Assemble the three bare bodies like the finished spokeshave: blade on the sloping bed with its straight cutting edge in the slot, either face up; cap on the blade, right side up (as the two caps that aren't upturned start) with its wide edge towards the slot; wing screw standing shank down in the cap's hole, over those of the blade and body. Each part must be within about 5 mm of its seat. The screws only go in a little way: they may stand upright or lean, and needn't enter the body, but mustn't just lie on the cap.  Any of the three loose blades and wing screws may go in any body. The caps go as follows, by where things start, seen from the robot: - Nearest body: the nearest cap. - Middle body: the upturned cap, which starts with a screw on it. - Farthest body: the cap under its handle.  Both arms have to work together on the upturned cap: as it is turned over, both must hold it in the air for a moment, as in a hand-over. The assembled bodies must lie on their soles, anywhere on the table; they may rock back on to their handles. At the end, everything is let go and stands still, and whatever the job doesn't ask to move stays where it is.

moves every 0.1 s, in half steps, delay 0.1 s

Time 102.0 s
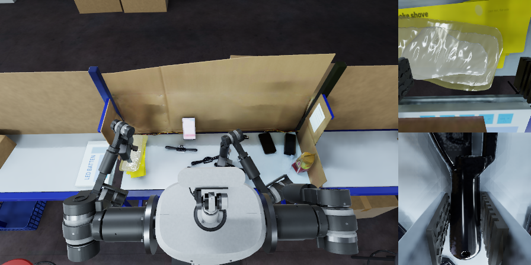C556 R532823402500600500476500403022e586779342 L399799407499600499501499400080e380775340

Re507498508
hold
hold
hold
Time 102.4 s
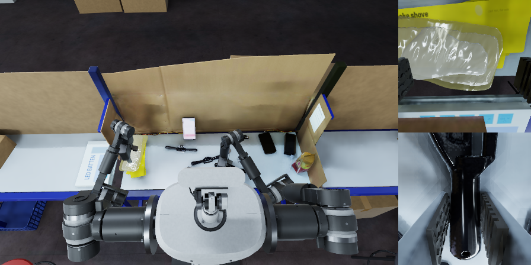C556 R532824401500600500476500403022e587779342 L399799407499600499501499400080e380775340

R497498499498500501521
R497498499498500501521
R496496500500500500514
R496494500
R497472499
